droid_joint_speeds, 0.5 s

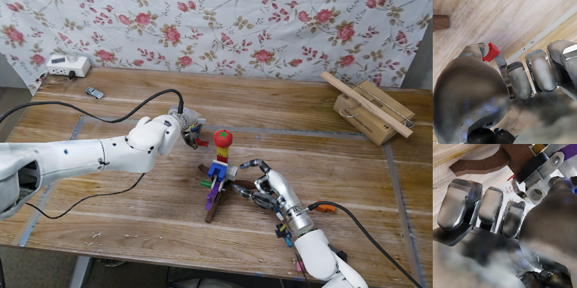R joints -64 -38 -26 -92 -2 21 -12, 506 -70 113, 30 95 0, -95 30 0, 52, tips 26 -128 249, 26 -191 248, 29 -143 144, 51 -138 138, 63 -148 117. L joints -15 34 102 -86 7 40 -13, 664 67 57, 0 0 -100, 100 5 0, 14, tips -39 157 226, -40 182 227, -14 157 133, 6 159 130, 23 168 117. Camera 36 -36 891, 60 4 -80, 6 -100 0

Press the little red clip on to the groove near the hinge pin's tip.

[-0.05, -0.13, 0.10, -0.09, 0.13, 0.00, 0.07, 0.43, 0.000, 0.000, 0.000, 0.000, 0.000, 0.000, 0.000, 0.000, 0.000, 0.000, 0.000, 0.000, 0.000, 0.000, 0.000, 0.00, 0.00, 0.00, 0.01, 0.00, 0.00, 0.00, 1.00, 0.000, 0.000, 0.000, 0.000, 0.000, 0.000, 0.000, 0.000, 0.000, 0.000, 0.000, 0.000, 0.000, 0.000, 0.000]
